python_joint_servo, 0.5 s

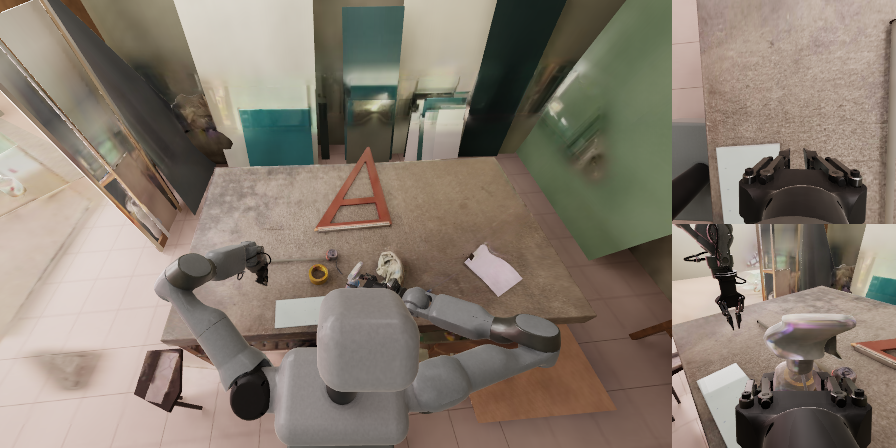R joints 26 15 -89 124 70 -2 -1, 442 -54 257, 50 74 -45, 83 -56 0, 51. L joints 122 51 -48 -85 132 -10 -44, 491 352 136, 0 0 -100, 100 2 0, 20. Camera -91 5 1337, 62 0 -79, -1 -100 -1
right.servo_j([0.462, 0.266, -1.559, 2.164, 1.225, -0.029, -0.016])
right.gripper.move(0.051)
left.servo_j([2.135, 0.891, -0.845, -1.478, 2.300, -0.181, -0.768])
left.gripper.move(0.020)

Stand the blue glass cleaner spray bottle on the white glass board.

right.servo_j([0.411, 0.495, -1.567, 2.188, 1.262, -0.024, 0.174])
right.gripper.move(0.041)
left.gripper.move(0.021)
